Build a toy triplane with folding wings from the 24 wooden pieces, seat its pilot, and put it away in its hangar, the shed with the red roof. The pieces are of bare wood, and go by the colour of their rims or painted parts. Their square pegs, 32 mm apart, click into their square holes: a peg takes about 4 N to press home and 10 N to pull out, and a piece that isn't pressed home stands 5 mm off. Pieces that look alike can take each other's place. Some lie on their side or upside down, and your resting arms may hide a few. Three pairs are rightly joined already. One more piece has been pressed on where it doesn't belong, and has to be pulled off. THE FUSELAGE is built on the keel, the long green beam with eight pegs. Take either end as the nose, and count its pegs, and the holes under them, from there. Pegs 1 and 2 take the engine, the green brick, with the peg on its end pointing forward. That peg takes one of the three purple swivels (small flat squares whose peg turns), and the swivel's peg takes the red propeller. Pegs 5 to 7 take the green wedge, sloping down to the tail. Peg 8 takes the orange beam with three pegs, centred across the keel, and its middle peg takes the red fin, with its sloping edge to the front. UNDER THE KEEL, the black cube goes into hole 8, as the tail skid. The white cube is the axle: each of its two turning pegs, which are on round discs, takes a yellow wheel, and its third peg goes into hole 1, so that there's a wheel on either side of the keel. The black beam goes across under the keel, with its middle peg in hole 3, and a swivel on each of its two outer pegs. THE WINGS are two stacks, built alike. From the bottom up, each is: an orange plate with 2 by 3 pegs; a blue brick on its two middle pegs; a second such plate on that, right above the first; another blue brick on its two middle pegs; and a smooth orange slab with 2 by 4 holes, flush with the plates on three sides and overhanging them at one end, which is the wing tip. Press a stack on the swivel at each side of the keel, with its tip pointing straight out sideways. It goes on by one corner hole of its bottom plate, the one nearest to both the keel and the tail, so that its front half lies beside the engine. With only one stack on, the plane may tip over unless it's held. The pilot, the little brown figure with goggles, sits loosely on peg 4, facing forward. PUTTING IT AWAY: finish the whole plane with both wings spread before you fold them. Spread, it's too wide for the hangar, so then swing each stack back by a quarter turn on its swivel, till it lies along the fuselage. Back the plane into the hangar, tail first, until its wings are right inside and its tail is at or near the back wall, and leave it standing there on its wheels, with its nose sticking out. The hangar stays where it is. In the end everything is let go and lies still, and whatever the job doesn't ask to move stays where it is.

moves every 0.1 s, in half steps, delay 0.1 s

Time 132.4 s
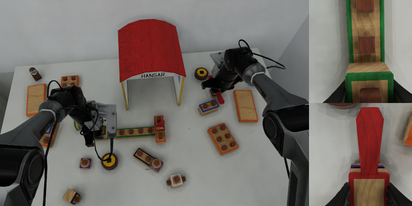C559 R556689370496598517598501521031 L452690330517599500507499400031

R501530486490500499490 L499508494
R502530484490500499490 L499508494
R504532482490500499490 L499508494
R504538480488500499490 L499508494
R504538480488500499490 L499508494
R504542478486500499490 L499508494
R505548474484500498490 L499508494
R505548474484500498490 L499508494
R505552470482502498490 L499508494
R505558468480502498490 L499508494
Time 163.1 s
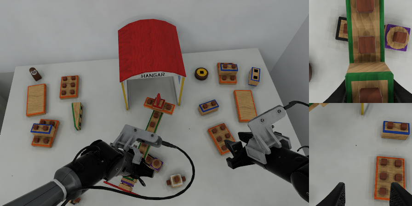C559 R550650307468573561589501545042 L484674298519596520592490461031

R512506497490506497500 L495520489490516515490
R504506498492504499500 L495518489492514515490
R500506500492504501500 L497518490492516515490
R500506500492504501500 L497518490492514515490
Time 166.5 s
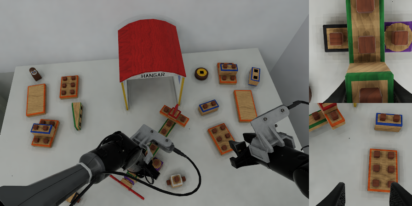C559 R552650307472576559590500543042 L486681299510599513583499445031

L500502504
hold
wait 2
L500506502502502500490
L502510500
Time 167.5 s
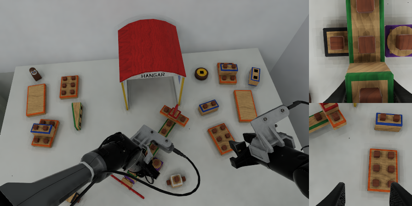C559 R552650307472576559590500543042 L486683300510599514583499444031

L502506496
L502508496
L500508496
L501506494
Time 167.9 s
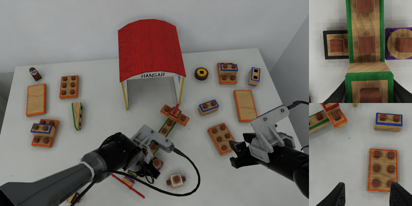C559 R552650307472576559590500543042 L487683301511598515583499444031

L501506494
L499508494
L499506494
L501506494
L501506494
L499506494
L499506494
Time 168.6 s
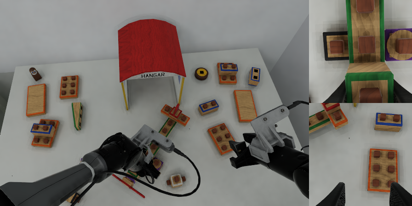C559 R552650307472576559590500543042 L487683301511598515583499444031

L499506494
L499506494
L497506488496500502490
L494508481494500503490
L494510477494500503490
L493510473494500503490
L491510473494500503490
L489510475493500505490
L488510477491500505490
L490510477491500505490
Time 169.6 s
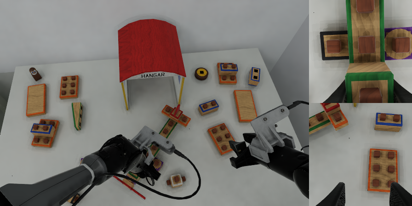C559 R552650307472576559590500543042 L487683300512598516583499444031

L492508483493500505490
L493506489496500504490
L495504491
L493504491
L493504491
L493504491
L493506491
L495504491
L495504491
L495504491
L495504493
L496504496
L496504496
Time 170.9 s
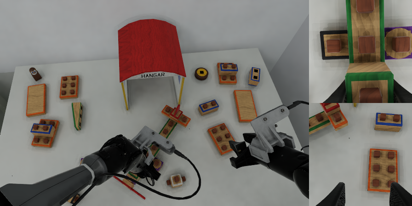C559 R552650307472576559590500543042 L487683300511598516583500444031

L498486498500500500490
L500470502
L502474502
L509474511507500495490
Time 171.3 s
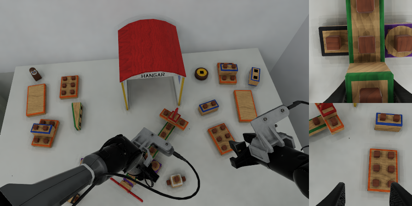C559 R552650307472576559590500543042 L485684297507599511583500444031

L518470522511500489490
L520470524513500489490
L520470524513500489490
L520470524513498489490
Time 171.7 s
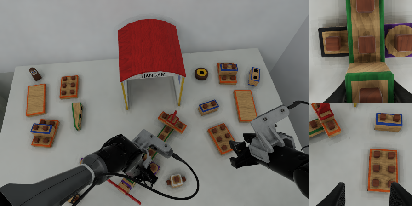C559 R552650307472576559590500543042 L484684297506599509582500443031

L518474522511500489490
L514480518509500493490
L509488511506500497490
L503496506
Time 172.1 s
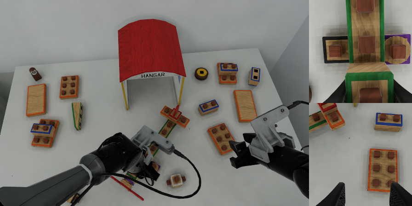C559 R552650307472576559590500543042 L486681299510599514583500444031

hold
hold
hold
hold
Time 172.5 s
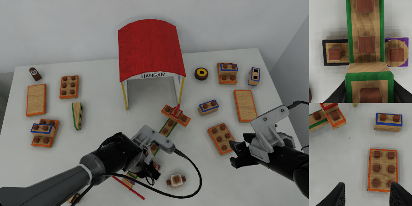C559 R552650307472576559590500543042 L487680299510598514583500444031

hold
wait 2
L495500493
L489502489498502500490
L486504484
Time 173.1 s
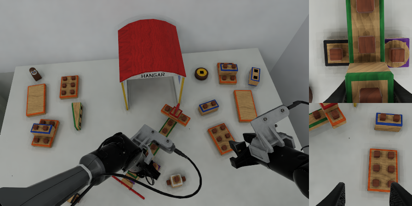C559 R552650307472576559590500543042 L487680300510598515583500444031

L484506482
L484508484
L487512489
L491516493
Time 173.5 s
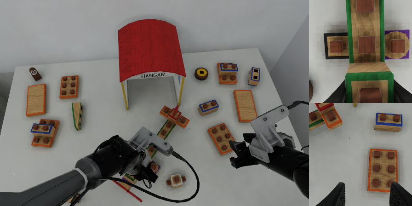C559 R552650307472576559590500543042 L485680298510598515582500443031

L492516495
L492512495
L492512495
L492512495494500501490
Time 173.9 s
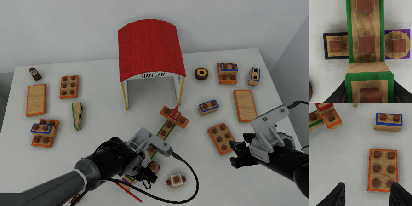C559 R552650307472576559590500543042 L485680298511598516582500443031

L492510495494500501490
L493510493
L495510493
L495510493
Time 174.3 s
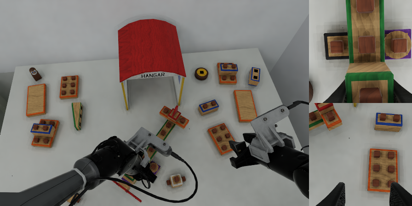C559 R552650307472576559590500543042 L485681298512598515582499443031

L495508493
L496504496
L498502498
hold
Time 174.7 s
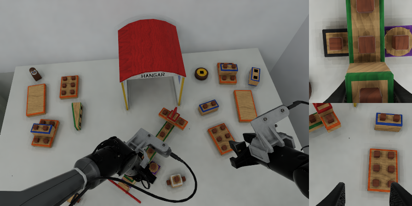C559 R552650307472576559590500543042 L484682297511598514582499443031

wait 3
L500500498
L498502498
L498506498
L498506498
L500504500
L502502502
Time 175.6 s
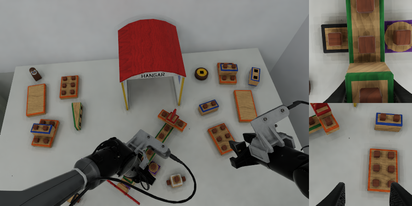C559 R552650307472576559590500543042 L484682296510599512582499443031

L504502502
L504502502
hold
hold
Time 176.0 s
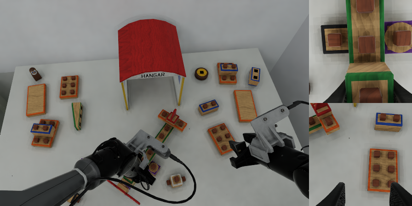C559 R552650307472576559590500543042 L484683297510599513582499443031

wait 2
L502500500
L502502502
hold
L502502502
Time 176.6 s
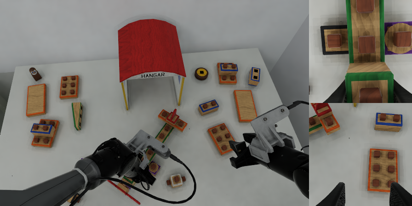C559 R552650307472576559590500543042 L484683297511599513582499443031

L502502502
L502504500
L502506500
L500506500
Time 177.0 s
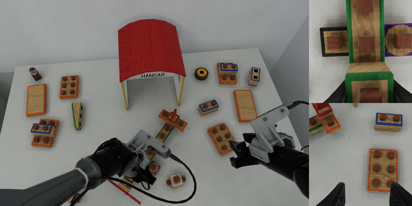C559 R552650307472576559590500543042 L484683297511599513582499443031

hold
hold
hold
hold
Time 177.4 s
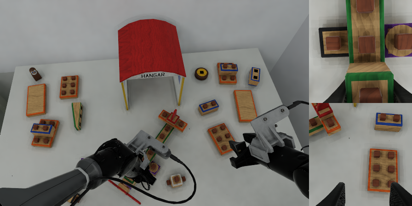C559 R552650307472576559590500543042 L484684297511599513582499443031

L500500500500500502490
L500502500
L498506496
L497510494498498504490
L497512494
L495514491
L493518491496500504490
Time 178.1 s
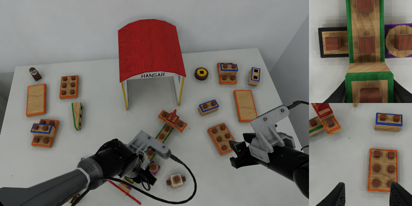C559 R552650307472576559590500543042 L484685297510599513583499444031

L491522487493500505490
L488524485491500507490
L486524482491500509490
L484524480491502509490
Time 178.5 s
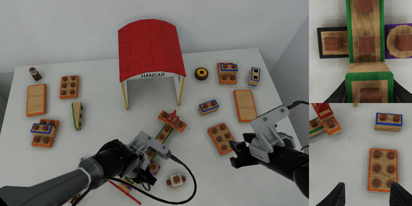C559 R552650307472576559590500543042 L484686297510599513583499444031

L480524478489500511490
L480526476489500511490
L479530472487500511490
L475532469485500512490
L473534467485500512490
L470536465482500514490
L468540460480500516490
L466540458480500516490
L500500500500500500490
hold
L496506496
L496506496
L496502496
L496498496500500500490
L496500496
L496500498
L496500496
L496500496
L496500496
L496500496
L496500498
hold
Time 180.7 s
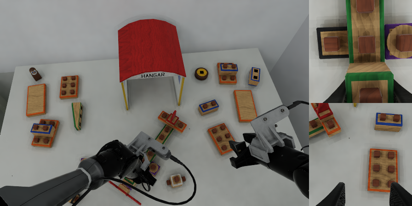C559 R552650307472576559590500543042 L484686297510599513583499444031

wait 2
L498476496498496502490
L498450496498494502490
L506446497498482500490
L520448502500472498490
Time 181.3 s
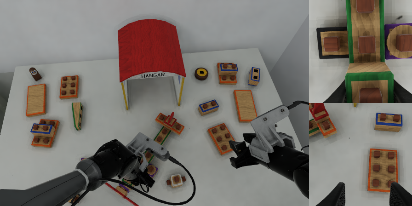C559 R552650307472576559590500543042 L483683294508599510584499445031

L526462505500460498490
L526474503500456500490
L526478503500452500490
L526482503500452500490
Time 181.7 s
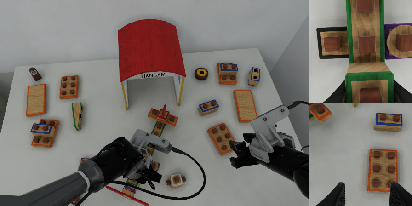C559 R552650307472576559590500543042 L486678293505599511593499464031

L524486503502452500490
L524488503502452502490
L522488504504454502490
L520488504504458502490
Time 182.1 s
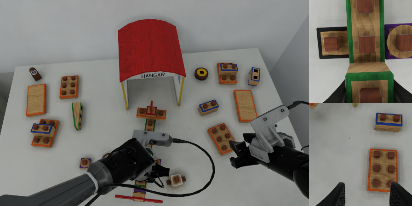C559 R552650307472576559590500543042 L489676292502599511600499491031

L515488506504466500490
L515488506504468500490
L515488506506466503490
L514490505506470503490
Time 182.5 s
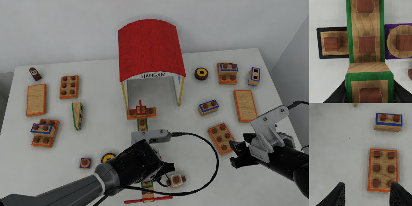C559 R552650307472576559590500543042 L492675292500599512599499512031

L507492507506482503490
L503492508504492504490
L501494508
L501494508
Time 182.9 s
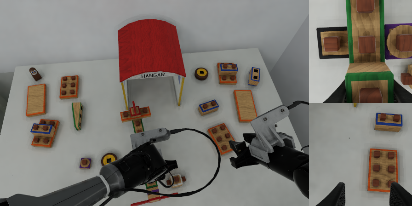C559 R552650307472576559590500543042 L494675292499599514597498522031

L501494508
L501494510
L501494508
L500496504
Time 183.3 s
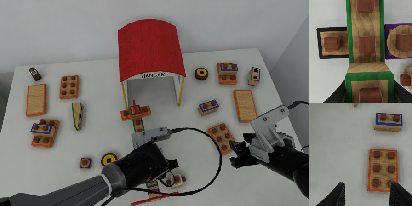C559 R552650307472576559590500543042 L494674293498599514598499522031

hold
hold
hold
hold
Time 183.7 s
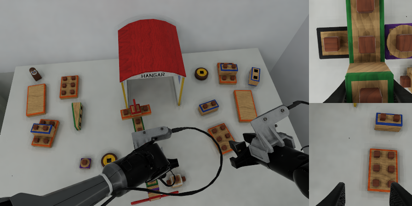C559 R552650307472576559590500543042 L494674293497599515598500522031

L529500509
L555500516
L567500517
L561500514502500498490
L549500509
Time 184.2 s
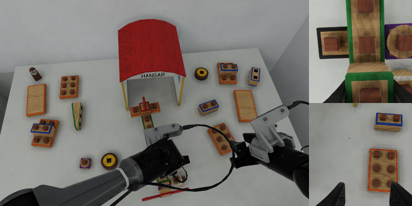C559 R552650307472576559590500543042 L502675295497599515598500522031

L540498506
L532496505
L526494505
L522494504
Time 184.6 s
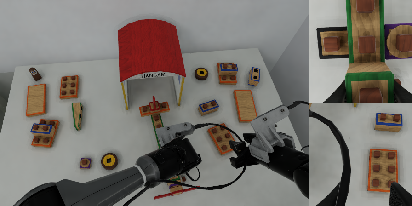C559 R552650307472576559590500543042 L509676296497599515598500522031

L518494504
L514492503
L508496503
L502502500
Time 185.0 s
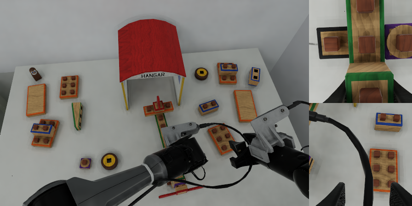C559 R552650307472576559590500543042 L512677297496599515598501522031

L500504500
hold
hold
hold
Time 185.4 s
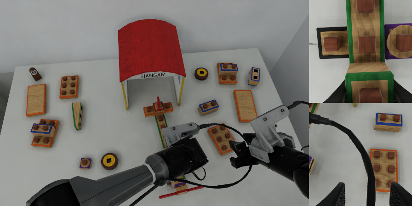C559 R552650307472576559590500543042 L512678297495599515597501522031

L498496500
L500494500
L500494500
L500492502
